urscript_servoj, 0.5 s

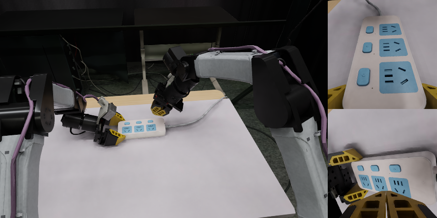R joints 25 129 108 -42 -26 47, 451 15 85, 18 56 -81, -22 -78 -59, 0. L joints 1 143 100 -52 68 95, 443 136 19, -1 -93 -37, -100 1 0, 69. Camera -106 51 550, 77 -9 -63, -11 -99 0
servoj([0.4448, 2.2580, 1.8828, -0.7377, -0.4455, 0.8280]) # right
rq_move(255) # right
servoj([0.0204, 2.4904, 1.7496, -0.9113, 1.1926, 1.6582]) # left
rq_move(68) # left

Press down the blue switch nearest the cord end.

servoj([0.4616, 2.3828, 1.9139, -0.6352, -0.4384, 0.8442]) # right
rq_move(99) # left
